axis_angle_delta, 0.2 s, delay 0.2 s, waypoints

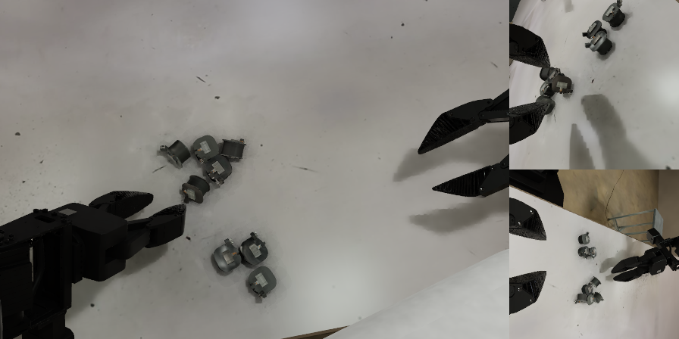R 335 -191 148, -7 81 -58, 100 9 0, 41. L 372 124 68, 39 -55 -74, 52 79 -32, 45. Camera 149 51 827, 31 -6 -95, -19 -98 0

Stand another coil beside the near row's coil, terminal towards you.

right position: 0.0 0.0 0.0; rotation: 0.42 0.75 -0.51 0.2; gripper: 4.1
left position: 1.3 -2.2 -3.0; rotation: -0.57 0.61 -0.56 0.2; gripper: 4.6
